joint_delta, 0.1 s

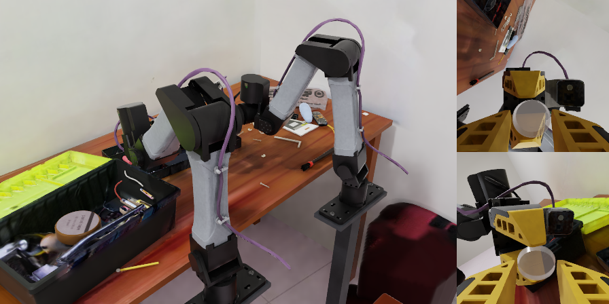R joints 15 101 36 69 -62 31, 331 9 188, 23 97 2, 86 -19 -47, 32. L joints -8 92 42 31 68 -99, 334 28 191, 22 -97 -12, 47 0 88, 32. Camera -482 670 733, 62 -60 -51, -69 -72 0

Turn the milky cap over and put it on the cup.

R498497503494498500497 L500500500500500500498
